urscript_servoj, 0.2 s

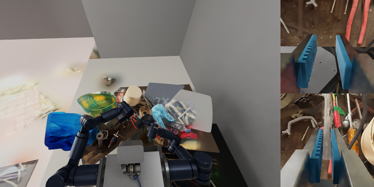R joints 140 -100 29 96 18 -88 -145, 460 -29 189, 54 44 -72, 62 -78 -1, 8. L joints -28 108 40 -54 -144 72 -88, 440 76 196, 0 -2 -100, 57 -82 1, 19. Camera -41 -35 1249, 62 -3 -79, -5 -100 0
servoj([2.4351, -1.7471, 0.5145, 1.6726, 0.3177, -1.5288, -2.5235]) # right
rq_move(234) # right
servoj([-0.4961, 1.8934, 0.7030, -0.9494, -2.5061, 1.2624, -1.5437]) # left
rq_move(202) # left

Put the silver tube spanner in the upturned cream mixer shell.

servoj([2.5894, -1.7675, 0.6277, 1.5289, 0.4716, -1.6728, -2.5454]) # right
rq_move(255) # right
servoj([-0.4887, 1.8692, 0.6815, -0.9881, -2.4827, 1.2469, -1.4202]) # left
rq_move(208) # left
